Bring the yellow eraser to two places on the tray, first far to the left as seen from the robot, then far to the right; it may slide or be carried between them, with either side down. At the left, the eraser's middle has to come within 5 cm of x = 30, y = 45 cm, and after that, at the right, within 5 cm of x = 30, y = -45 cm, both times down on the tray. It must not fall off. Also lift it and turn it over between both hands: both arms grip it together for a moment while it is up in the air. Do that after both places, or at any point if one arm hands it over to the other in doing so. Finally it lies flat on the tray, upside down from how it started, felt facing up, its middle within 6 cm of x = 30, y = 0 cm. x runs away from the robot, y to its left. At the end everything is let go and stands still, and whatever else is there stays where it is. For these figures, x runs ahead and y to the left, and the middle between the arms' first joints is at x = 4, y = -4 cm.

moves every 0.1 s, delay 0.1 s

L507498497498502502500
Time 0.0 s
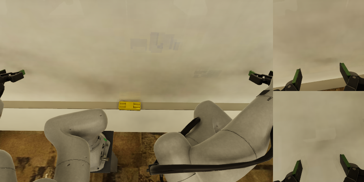C560 R644656365502553585400501502088e534631260 L354660373504556583600499496088e436633235

L514495494495504503500
L525491488491507505500
L531489484489509507500
L540486480486511509500
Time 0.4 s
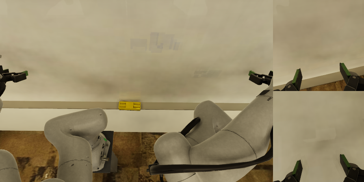C560 R644656365502553585400501502088e534631260 L362658370507564577599505488088e440633235

L546485478484512510500
L550484478482513510500
L550484479483512510500
L552485481483512510500
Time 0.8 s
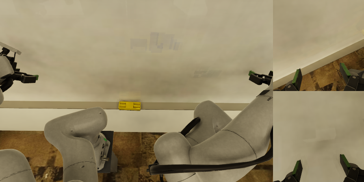C560 R644656365502553585400501502088e534631260 L381652361508581558593514467088e448635234

L555485482483513510500
L558488483483513510500
L560489484483512510500
L564495485485511511500
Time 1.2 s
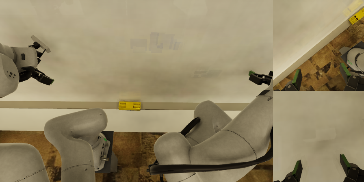C560 R644656365502553585400501502088e534631260 L405647353503594534582517445088e450636234

L565498486486511512500
L565507489488511511500
L564512491489510511500
L562521495492509511500
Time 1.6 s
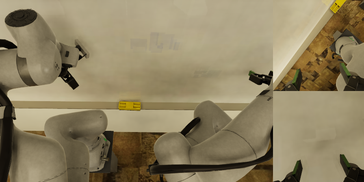C560 R644656365502553585400501502088e534631260 L432648348490598515567518428088e449637234

L560528497494508512500
L555537499497508511500
L552541501499508511500
L547547501501507510480
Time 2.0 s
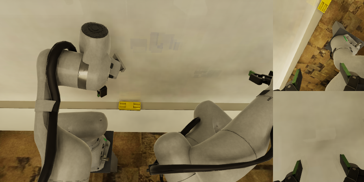C560 R644656365502553585400501502088e534631260 L457661346474596510554523419088e447638233

L544550501502507510480
L539555503504508510483
L536558505505509510494
L530561507506509509500e492496501
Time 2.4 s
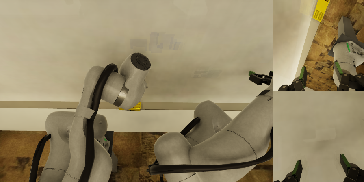C560 R644656365502553585400501502088e534631260 L474682347461590518539534414067e445640231

L526562508506509508500e499491503
L522563511505510507500
L519564513506510508500
L515564518506510507500
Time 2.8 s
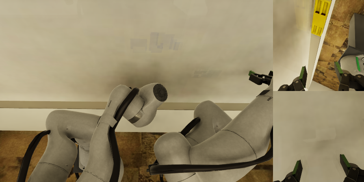C560 R644656365502553585400501502088e534631260 L484708350454583532520545413067e445638233

L514565520505511507500
L509557521504510505500
L507551519503508504500
L504539516502506502500
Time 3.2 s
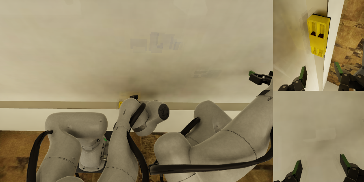C560 R644656365502553585400501502088e534631260 L489732358452575545503552415067e459637236

L502533512501505502500
L501521508500504501500
L501515505
L502507502
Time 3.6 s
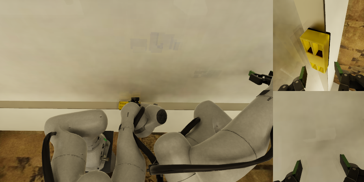C560 R644656365502553585400501502088e534631260 L489744363453573549496554416067e470640238

L501504500
hold
hold
hold
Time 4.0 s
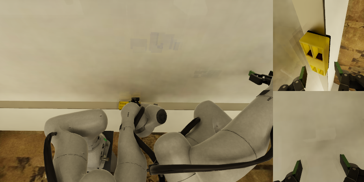C560 R644656365502553585400501502088e534631260 L490745364453573549496554416067e472641239

L497509505500502498500
L494516511500502497500
L491518513500502497500
L494515511499502497500
L496510505
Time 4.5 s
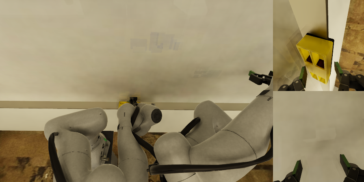C560 R644656365502553585400501502088e534631260 L487751367457575551495554416067e476641242

L496507503
L499503501500500499468
L501502500500500499468
L500501499500500500471e498505496
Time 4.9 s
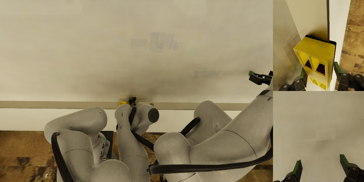C560 R644656365502553585400501502088e534631260 L486753369459576551496554416062e479640244

L500501499500500500476e498505496
L500501499500500500476
L500501499500500500476
hold
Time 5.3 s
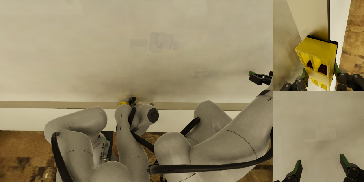C560 R644656365502553585400501502088e534631260 L486753369459576551496554416059e478641243

hold
L504493495499500501490
L507484491499499502490
L508467485499498502490
L504457483498497502490
L498445477495497500490
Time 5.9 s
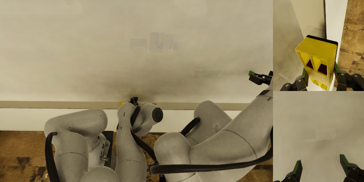C560 R644656365502553585400501502088e534630260 L489745364457576548496552414059e470639239

Re496497508 L493437476493497499490
Re495496510 L487434476492497498490
L484435477492498497490
L480436482491499496490
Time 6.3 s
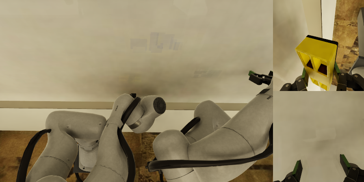C560 R644656365503553585400501502088e533630262 L486720353457582537501542409059e447634235

L476437484490499496490
L469439488489500495490
L466440491489500494490
Re496497509 L459445496489501493490
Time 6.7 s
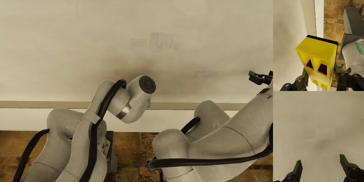C560 R644656365502553585400501502088e533630263 L475695347462590523505527404059e433638232

Re495496511 L455449499489502494490
L447456503490502493490e496492504
L443461504491502492490e494488506
L438474504492503491490
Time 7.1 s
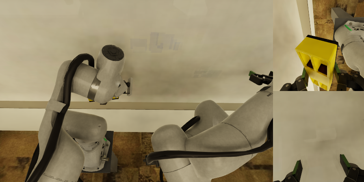C560 R644656365503553585400501502088e532629265 L456675346473596509504511401059e432638232

L436481503494504491490
R492497500499497500500 L433492504496504491490
R483495501498494501500e495501506 L432499503498503491490
R470491500495490502500e495503504 L433511503501504491490
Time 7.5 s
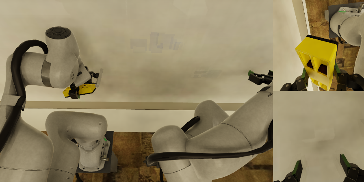C560 R641655366499553585400501499088e532629264 L429669347486599502500502400059e430636233

R464490499494488502500 L435517504503504492490
R452486498493484503500 L438528504505504492490
R444486498492481503500 L441534505506503493490
R441486496491480503500 L446542506509503493490
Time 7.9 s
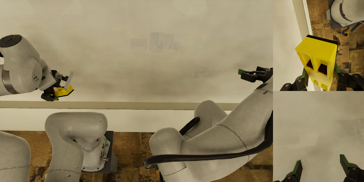C560 R624650366480560578403496477088e532631263 L403677349499600506495506400059e429639232

R442488494491481502500 L450547507511503494490
R441490492492481502500 L458553511512502495490
R441491492492482501500 L463556514513501495490
R440491492493482501500e507505489 L471560518513501496490
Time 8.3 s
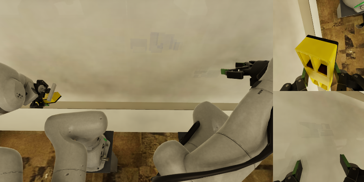C560 R598645363457567560414489450088e536634255 L383697352509597522493522403059e428645230

R440492493493483500500e508503490 L475562520513500497490
R441493493493484500500 L488563524513499498490
R441493492494484500500 L495564526513499499490
R440493491495485500500 L509557524512498500490
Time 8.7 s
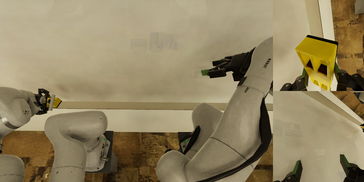C560 R573642360443572540430483431087e540636250 L375722360513591540496541409059e424648230

R441495491495486499500 L518550521511497501490
R440497492496488498500 L522539515508497502490
R441498494497489499500 L521534511505498502490
R447499495498491499500 L514527509
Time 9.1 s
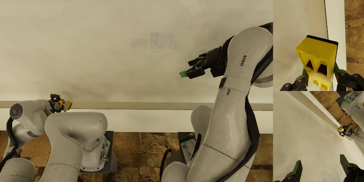C560 R547640356438575523445479419087e545637245 L382742367511585552499552415059e417652230

R453500496498492499500 L510524509
R463500497499494499500 L504519506
R470501498499496500500e507499496 L503518503
R480501500e507498496 L502513501
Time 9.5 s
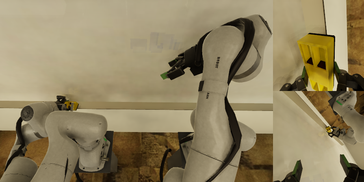C560 R529640354437576515454479414087e546639243 L386750370510584553498553415060e411656231

R486501500499498500500 L503510500
R494501500 L502506500
R499500502 L501504500
L501503500
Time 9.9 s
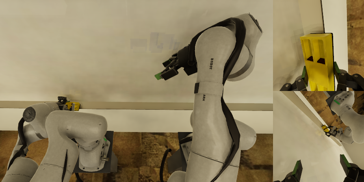C560 R524640354436576513457478413087e548639242 L386752370510584553498554416060e410658231

L501503500
L501503500
L501503500
L501503500
L501502499
Le499496501
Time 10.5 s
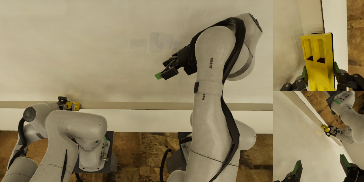C560 R524640354436576513456478413087e548638242 L386753370510584553498553415059e409658232

hold
hold
hold
hold
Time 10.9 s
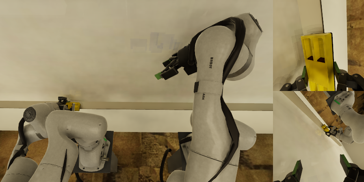C560 R524640354436576513456478413087e548638242 L386753370510584553499553415059e409657232

hold
R496498499500498499486 L500492496501500499490
R492496497500495499486 L500483493500501498490
R485493495500491498489 L500476489499502494490
R482492494499489498500 L501474489497504489490
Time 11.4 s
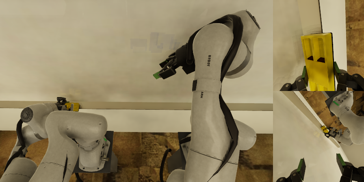C560 R522639353437577509461479410074e548636243 L386750367513585552500552415059e411654232

R470491494499487497500 L504473487496506484490
R460491495501485497500 L507471487495507481490
R453496497502488497500 L515464485495506480490
R453499499502491498500 L519459484496506480490
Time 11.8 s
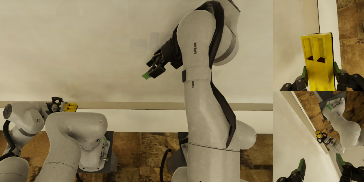C560 R508635351439579497479480404073e551628246 L390740361538583542505544410059e415649232

R453503499502495500500 L525453484496505480490
R453504501502496501500 L528450485496504480490
R453508501502499501500 L531447490495503481490
R453510502502501502500 L533446494495502481490
